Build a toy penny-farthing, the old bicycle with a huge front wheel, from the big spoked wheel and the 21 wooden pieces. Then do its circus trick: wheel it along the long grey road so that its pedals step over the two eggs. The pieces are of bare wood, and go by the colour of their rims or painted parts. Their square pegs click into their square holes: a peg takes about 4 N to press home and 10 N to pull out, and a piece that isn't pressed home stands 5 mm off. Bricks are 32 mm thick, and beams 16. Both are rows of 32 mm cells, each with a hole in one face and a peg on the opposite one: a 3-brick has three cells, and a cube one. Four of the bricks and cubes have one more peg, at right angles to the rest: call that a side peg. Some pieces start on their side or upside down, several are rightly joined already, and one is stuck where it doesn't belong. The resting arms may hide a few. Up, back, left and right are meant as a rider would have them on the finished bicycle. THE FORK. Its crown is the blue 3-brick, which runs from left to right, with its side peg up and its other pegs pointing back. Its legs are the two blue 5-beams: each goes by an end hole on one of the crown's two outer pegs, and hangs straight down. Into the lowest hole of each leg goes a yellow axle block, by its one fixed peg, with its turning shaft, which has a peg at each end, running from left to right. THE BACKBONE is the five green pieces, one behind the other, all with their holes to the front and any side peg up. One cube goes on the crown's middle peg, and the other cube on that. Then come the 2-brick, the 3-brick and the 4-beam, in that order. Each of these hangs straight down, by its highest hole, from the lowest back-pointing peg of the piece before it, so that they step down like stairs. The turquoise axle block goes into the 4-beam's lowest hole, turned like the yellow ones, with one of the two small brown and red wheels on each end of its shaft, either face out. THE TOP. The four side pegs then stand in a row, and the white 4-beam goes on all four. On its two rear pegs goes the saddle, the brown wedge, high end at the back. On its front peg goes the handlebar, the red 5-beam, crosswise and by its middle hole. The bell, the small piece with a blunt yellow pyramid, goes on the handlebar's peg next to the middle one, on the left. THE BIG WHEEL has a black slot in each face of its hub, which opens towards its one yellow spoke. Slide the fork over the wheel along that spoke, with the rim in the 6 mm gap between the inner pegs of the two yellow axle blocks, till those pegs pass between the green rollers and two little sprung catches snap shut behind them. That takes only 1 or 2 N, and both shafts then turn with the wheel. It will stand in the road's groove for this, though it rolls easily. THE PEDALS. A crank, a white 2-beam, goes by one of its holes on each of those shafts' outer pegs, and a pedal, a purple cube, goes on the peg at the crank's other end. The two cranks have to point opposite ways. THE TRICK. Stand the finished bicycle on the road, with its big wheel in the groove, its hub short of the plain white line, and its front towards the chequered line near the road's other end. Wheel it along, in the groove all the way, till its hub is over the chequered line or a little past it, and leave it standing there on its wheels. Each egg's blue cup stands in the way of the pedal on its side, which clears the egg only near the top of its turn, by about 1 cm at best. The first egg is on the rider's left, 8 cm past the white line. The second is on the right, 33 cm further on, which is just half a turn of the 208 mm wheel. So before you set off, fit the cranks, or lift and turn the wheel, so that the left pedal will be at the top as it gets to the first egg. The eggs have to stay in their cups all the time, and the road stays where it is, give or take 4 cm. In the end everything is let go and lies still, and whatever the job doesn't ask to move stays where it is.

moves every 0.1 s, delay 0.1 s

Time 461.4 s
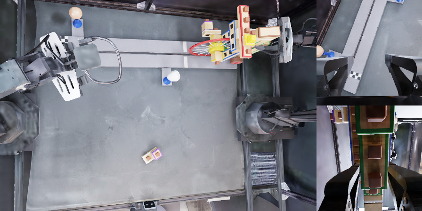C574 R632668321405530495506500400030 L496665292550580532459490590050

L565512526486473479500
L565511526486475478500
L566510526486478476500
L566510525487480475500
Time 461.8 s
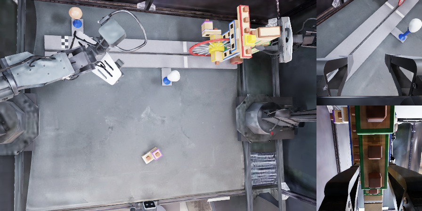C574 R632668321405530495506500400030 L517672302557574536430520569050

L567509526493488474500
L568509525499496474500
L568507525500499472500
L567505528497498470500
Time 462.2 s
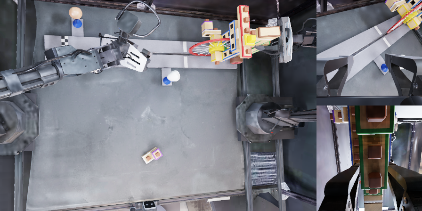C574 R632668321405530495506500400030 L540680310571559539431547555050

L563504529489494469500
L560503528483492468500
L557501525479494469500
L555499524478495469500
